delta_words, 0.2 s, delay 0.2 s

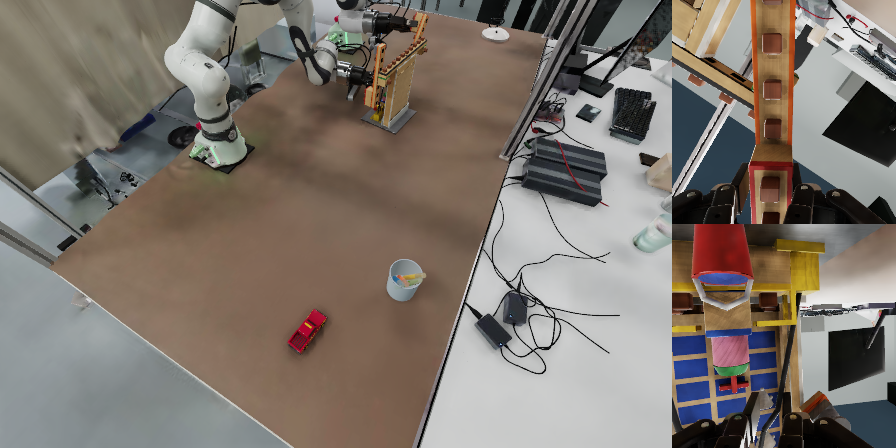R 217 716 1242, 95 5 -32, 32 -3 95, 24. L 315 541 1356, 84 -15 -52, 50 55 66, 37. Camera 850, -1 82 58, 100 1 0

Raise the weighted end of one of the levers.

R right 13 down 9 away 4 tipnear 1 tipleft 1 L left 2 up 7 away 5 tipaway 3 ccw 1 tipright 2 close 1
